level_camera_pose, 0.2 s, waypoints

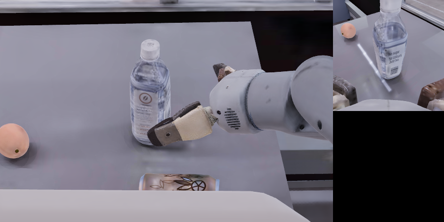R 19 602 632, -73 47 50, 56 0 83, 163. Camera 715, 0 70 71, 100 0 0
R505651408427547550556500583163

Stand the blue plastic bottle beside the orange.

R502651410427547550556500583123
